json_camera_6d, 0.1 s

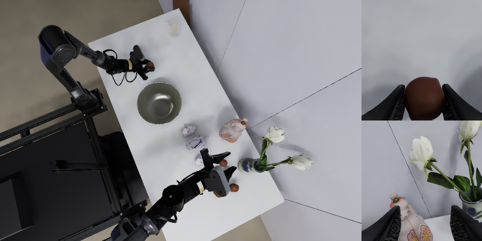R 161 137 627, 82 -40 41, 39 91 9, 48. L -157 -282 971, 67 -21 71, 48 86 -20, 34. Camera 953, 0 -23 -97
{"right": {"position": [0.161, 0.137, 0.627], "rotation": [0.408, -0.085, -0.909, 0.394, 0.915, 0.091], "gripper": 0.048}, "left": {"position": [-0.157, -0.282, 0.971], "rotation": [0.571, -0.472, -0.671, 0.476, 0.857, -0.198], "gripper": 0.034}}

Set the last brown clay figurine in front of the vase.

{"right": {"position": [0.161, 0.137, 0.627], "rotation": [0.408, -0.085, -0.909, 0.394, 0.915, 0.091], "gripper": 0.047}, "left": {"position": [-0.158, -0.282, 0.969], "rotation": [0.571, -0.480, -0.666, 0.479, 0.854, -0.205], "gripper": 0.000}}
